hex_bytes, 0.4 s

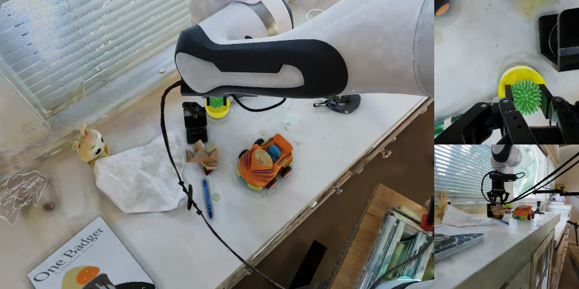R -3 616 432, 1 100 -1, -100 1 0, 33. Camera 666, 0 89 46, 100 0 0

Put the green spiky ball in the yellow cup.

7FF803805800800800FFD
